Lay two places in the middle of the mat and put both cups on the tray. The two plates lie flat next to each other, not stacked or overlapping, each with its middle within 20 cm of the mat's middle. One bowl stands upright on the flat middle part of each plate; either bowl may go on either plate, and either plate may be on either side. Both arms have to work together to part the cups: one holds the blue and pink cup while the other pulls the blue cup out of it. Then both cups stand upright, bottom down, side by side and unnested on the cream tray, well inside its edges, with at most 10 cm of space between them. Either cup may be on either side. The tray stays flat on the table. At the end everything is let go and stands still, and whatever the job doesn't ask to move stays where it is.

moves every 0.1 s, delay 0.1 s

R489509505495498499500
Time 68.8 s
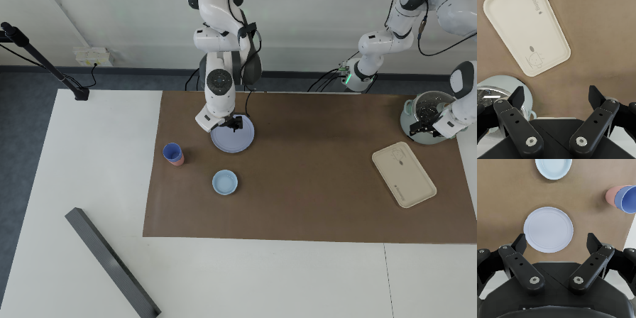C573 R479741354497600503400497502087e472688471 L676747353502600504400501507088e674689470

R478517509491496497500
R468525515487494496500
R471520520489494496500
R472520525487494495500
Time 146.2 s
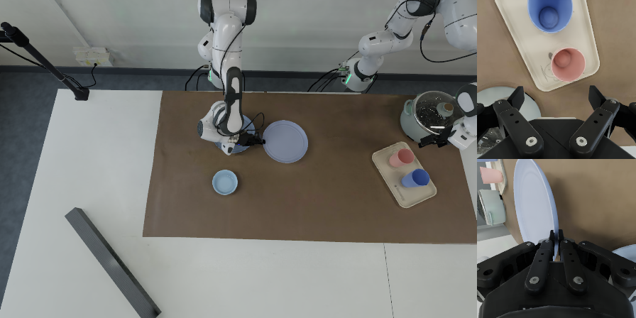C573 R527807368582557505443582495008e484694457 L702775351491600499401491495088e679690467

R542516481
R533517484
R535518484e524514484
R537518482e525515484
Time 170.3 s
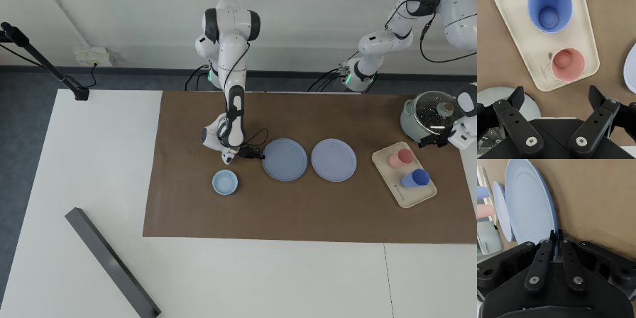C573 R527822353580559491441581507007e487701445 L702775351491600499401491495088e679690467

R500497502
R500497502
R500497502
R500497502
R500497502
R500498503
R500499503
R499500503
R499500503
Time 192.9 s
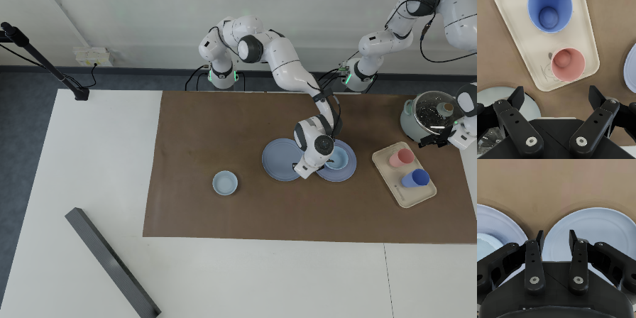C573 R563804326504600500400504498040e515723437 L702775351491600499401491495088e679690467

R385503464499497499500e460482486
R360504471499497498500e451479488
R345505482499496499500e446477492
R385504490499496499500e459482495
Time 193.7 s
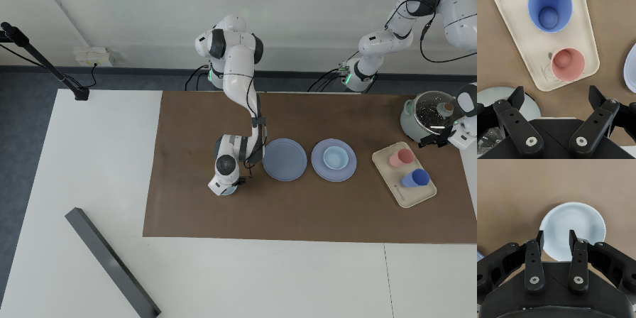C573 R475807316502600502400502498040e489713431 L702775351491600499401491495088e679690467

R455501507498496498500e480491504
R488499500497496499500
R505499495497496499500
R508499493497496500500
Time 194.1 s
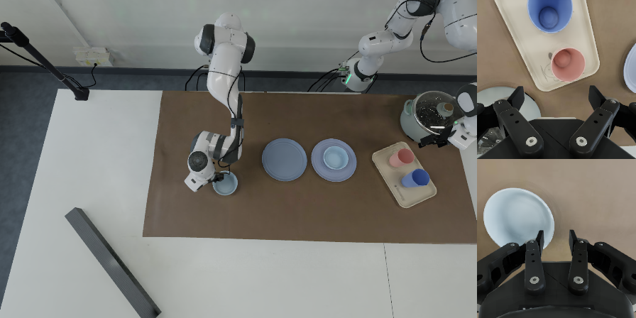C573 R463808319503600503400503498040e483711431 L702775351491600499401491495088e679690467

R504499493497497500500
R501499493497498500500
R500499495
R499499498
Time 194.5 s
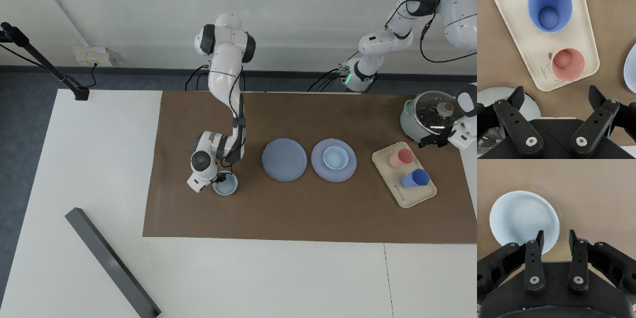C573 R464808318503600501400503496040e483711432 L702775351491600499401491495088e679690467

hold
hold
hold
hold
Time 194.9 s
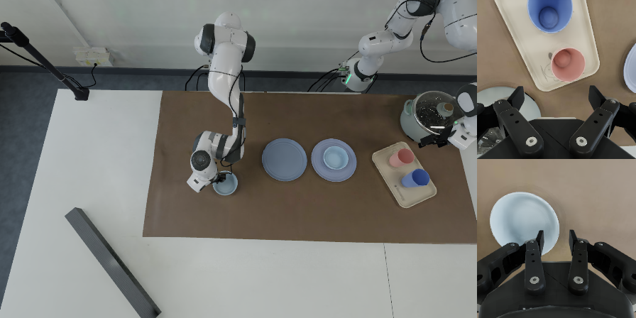C573 R464807318503600500400503495040e483711432 L702775351491600499401491495088e679690467

hold
hold
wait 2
R500513499
R500525499
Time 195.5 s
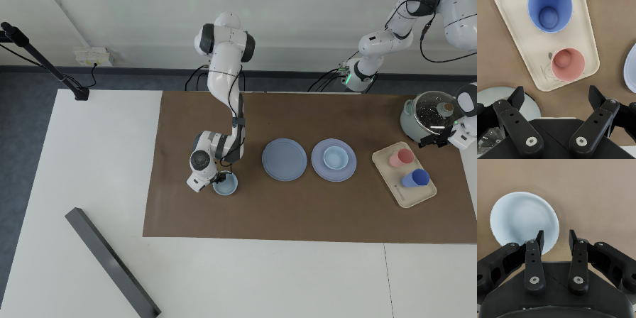C573 R464808318503600500400504495040e483711432 L702775351491600499401491495088e679690467

R500532499
R499534498
R499527496
R499520495
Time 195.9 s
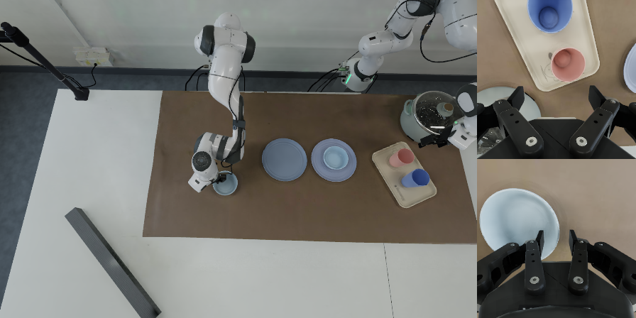C573 R464816319503600501400503494040e483712431 L702775351491600499401491495088e679690467

R500512494
R500507493
R501505493500500498460
R501505493500500498460
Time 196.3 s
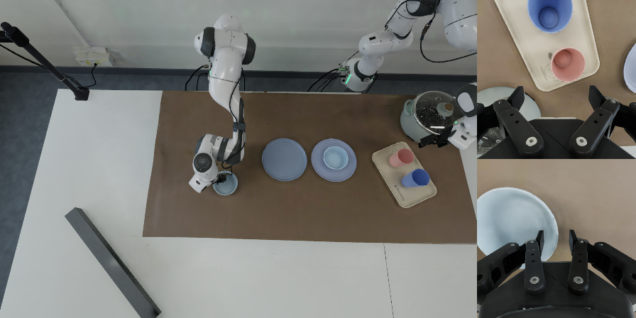C573 R464817319502600501400502494038e484712430 L702775351491600499401491495088e679690467

R501505493500501498462
R502505493499501498477
R501504493500501499491
R500506496500500500495
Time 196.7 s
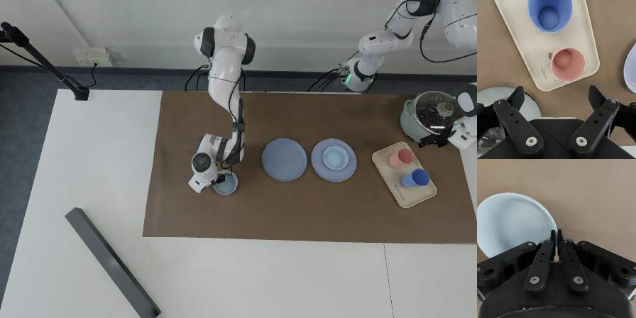C573 R464817318504600500400504494005e483713430 L702775351491600499401491495088e679690467

R500505496500500500495
R500505497501500501495
R499505498
R499505498
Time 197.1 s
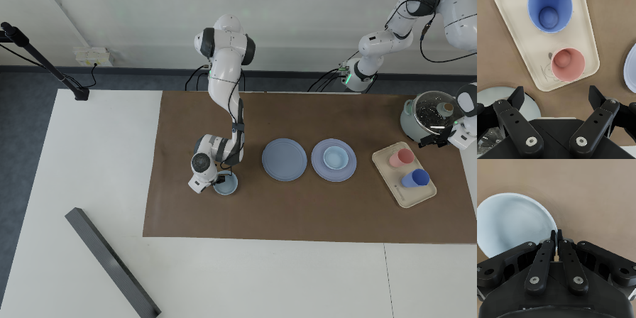C573 R464817318504600500400504494005e483713430 L702775351491600499401491495088e679690467

R499505498
R499505499
R499481499
R499456499
R499457499
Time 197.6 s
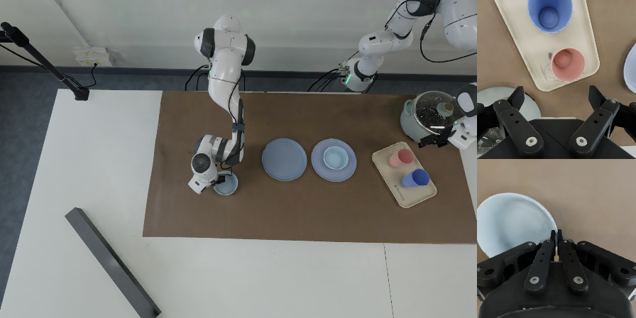C573 R465816317504600500400504494005e483713430 L702775351491600499401491495088e679690467

R499465502
R499478506
R498488508
R498492509502502502495
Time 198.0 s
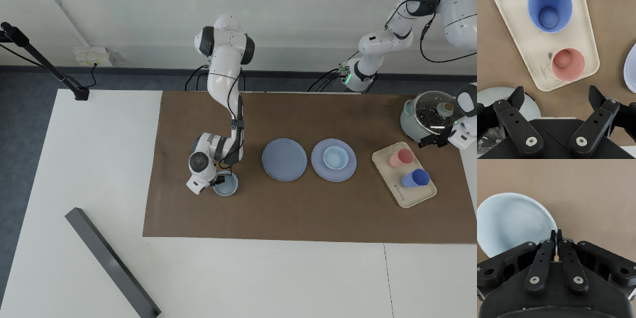C573 R465808315505600499400505493005e483712430 L702775351491600499401491495088e679690467

R498492509502502502495
R499491508
R500492506
R501494504
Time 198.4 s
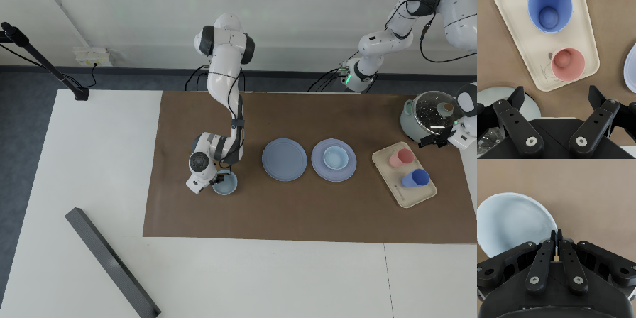C573 R464807317504600500400504494005e483711431 L702775351491600499401491495088e679690467

R501498503
R500501502
R500503502
R500503502
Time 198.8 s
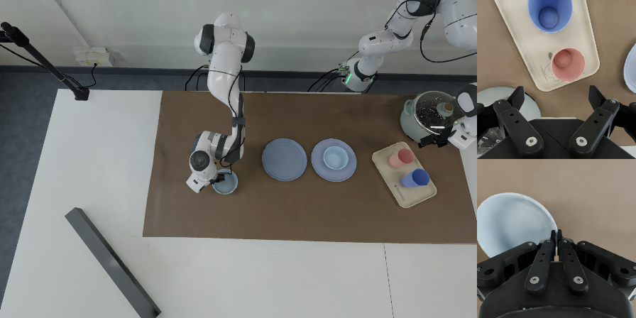C573 R464806317503600501400504495005e483711432 L702775351491600499401491495088e679690467

hold
hold
hold
hold
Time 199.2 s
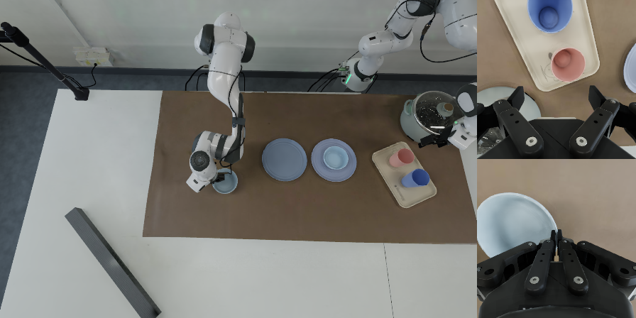C573 R464806318504600501400504495005e483711432 L702775351491600499401491495088e679690467

hold
hold
hold
hold
hold
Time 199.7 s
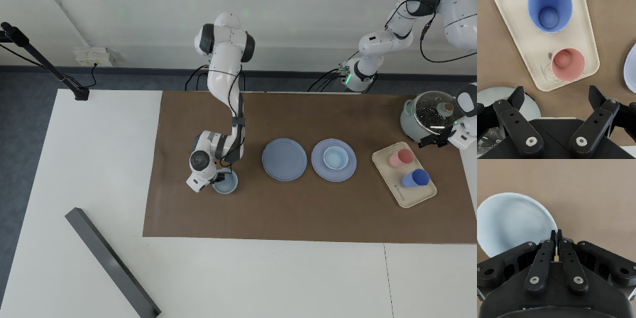C573 R464806318504600501400504495005e483711432 L702775351491600499401491495088e679690467

hold
hold
hold
R513500505
R527500511
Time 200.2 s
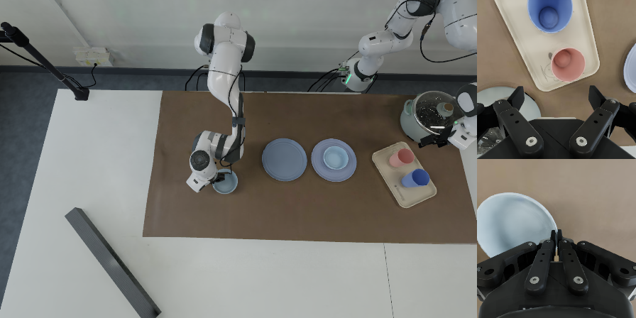C573 R465806318504600501400504495005e484710433 L702775351491600499401491495088e679690467

R539500517
R533499515
R534499517500500499495
R533499518
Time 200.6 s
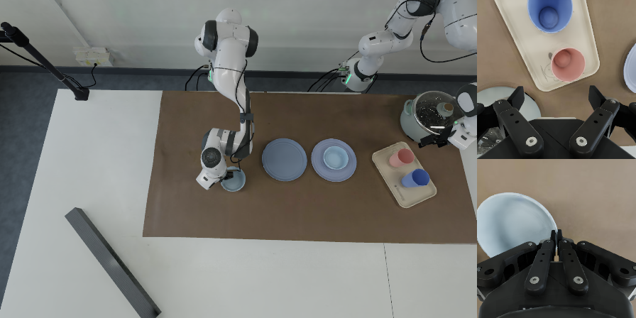C573 R475807321503600501400503494005e486708436 L702775351491600499401491495088e679690467

R536499520
R528499516500500498495
R530498516
R532498517
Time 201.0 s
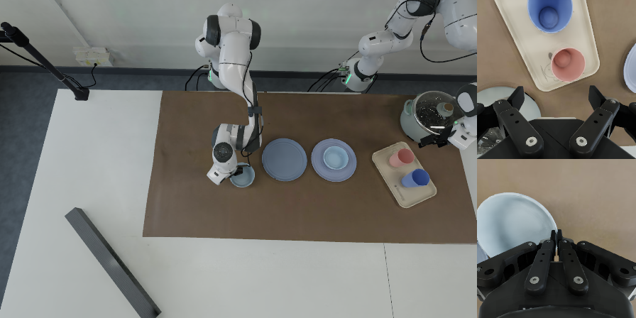C573 R485807326504600501400504494005e488705440 L702775351491600499401491495088e679690467

R537499519
R530499515
R532499515
R534498516500501498495
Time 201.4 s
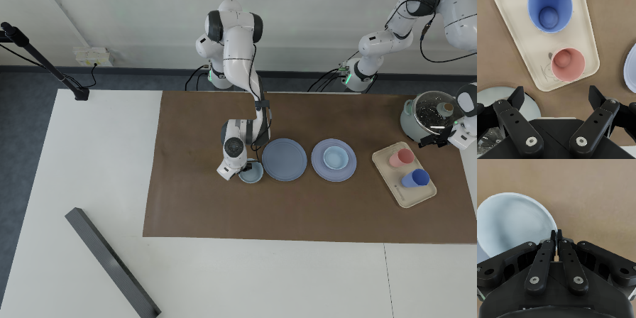C573 R496807331505600501400505494005e490702444 L702775351491600499401491495088e679690467

R538498517
R529498513
R531498514
R533498515
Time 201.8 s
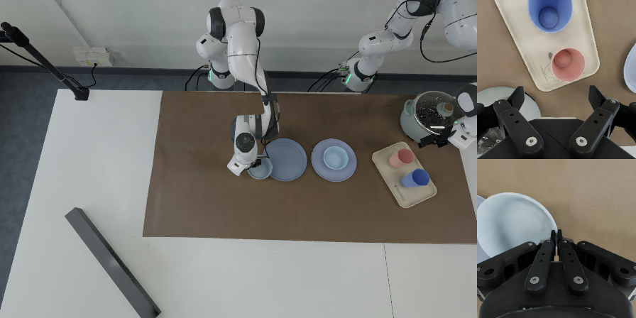C573 R507807336506600501400506494005e492701448 L702775351491600499401491495088e679690467

R538498517
R530497513
R531497513499500499495
R532497514
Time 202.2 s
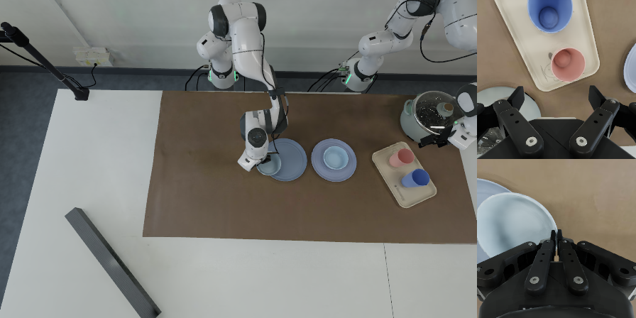C573 R518807341506600501400506494005e493699451 L702775351491600499401491495088e679690467

R535498515499501498495
R529498513
R525498511
R521497509
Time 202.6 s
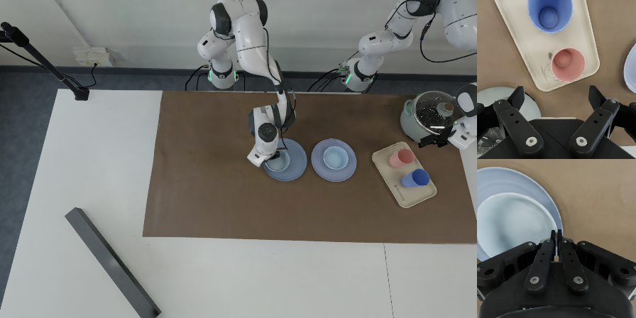C573 R528807345508600501400508494005e494699453 L702775351491600499401491495088e679690467

R518497507
R517497506
R514497505
R511498504
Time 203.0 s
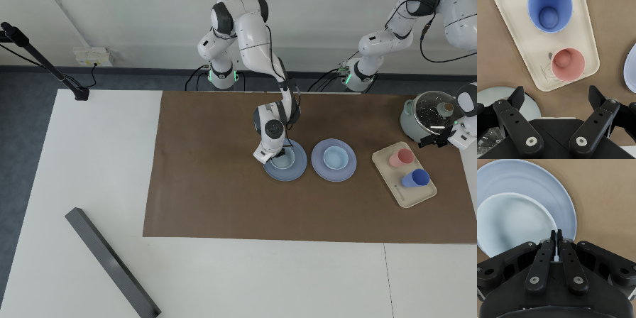C573 R534807348508600501400508494005e495698454 L702775351491600499401491495088e679690467

R509498503
R508498502
R509497502
R509497502
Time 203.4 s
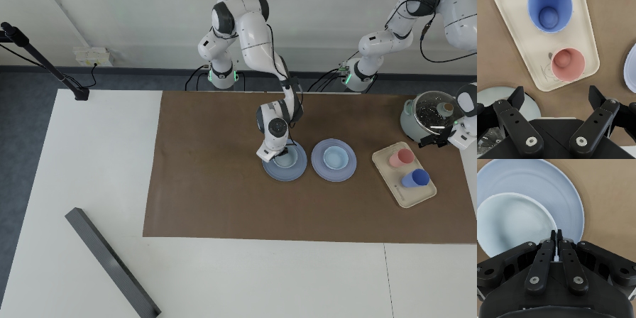C573 R536807349508600501400508494005e496698455 L702775351491600499401491495088e679690467

R507497501
R504497500
R501497499
R500497498
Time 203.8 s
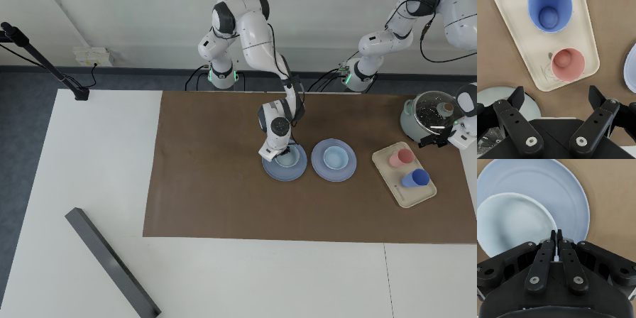C573 R538807350508600500400508494005e496698455 L702775351491600499401491495088e679690467

R500498498
hold
hold
hold
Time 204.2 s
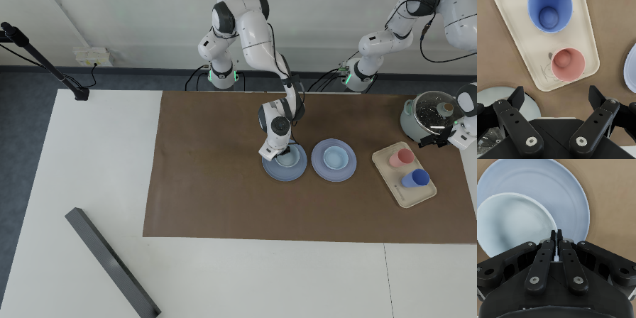C573 R539807350508600500400508495005e496698455 L702775351491600499401491495088e679690467

hold
hold
hold
R500513500
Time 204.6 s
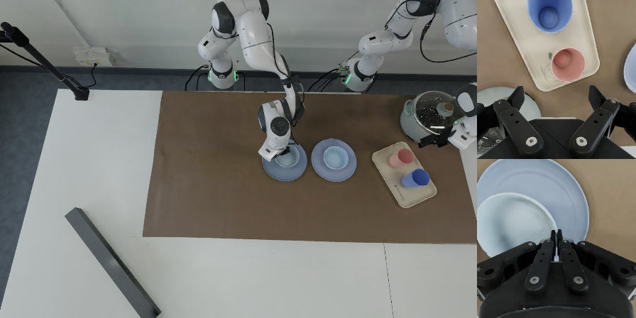C573 R538807350508600500400508495005e496698455 L702775351491600499401491495088e679690467

R500525500
R500531500
R500533499
R501527497
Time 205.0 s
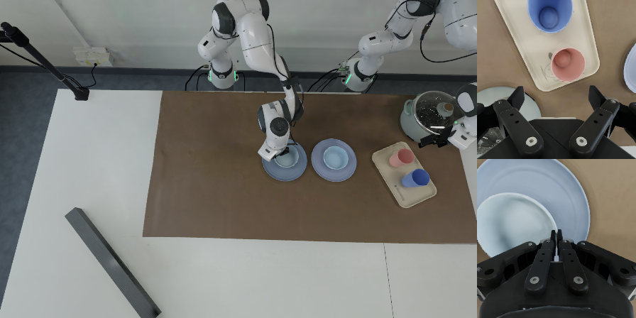C573 R538812351507600500400507495005e496699454 L702775351491600499401491495088e679690467

R503520496
R503513496
R504508497501499497495
R504506497501499497535
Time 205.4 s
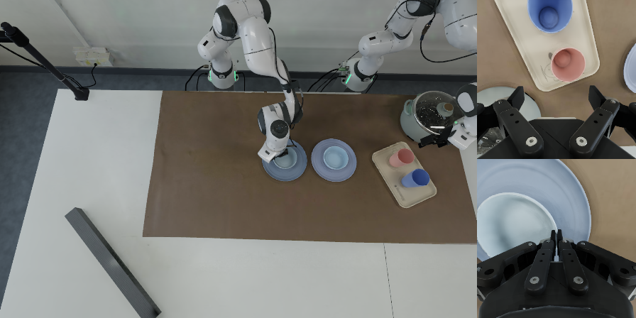C573 R537816350506600500400506495005e498700453 L702775351491600499401491495088e679690467

R504506497501499497535
R504506497501499497535
R503506497501499498523
R501505497501499499511
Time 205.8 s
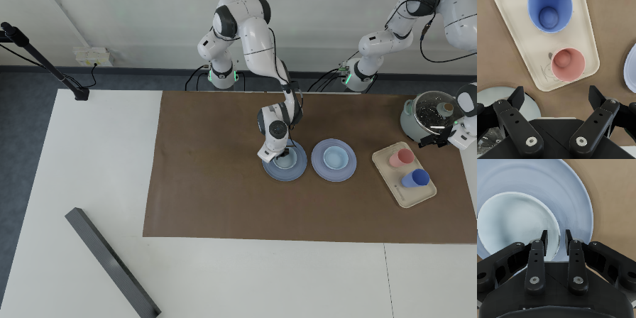C573 R538816351509600500400509496034e498700453 L702775351491600499401491495088e679690467

R501503497
R501501496
R501499497
R501499498
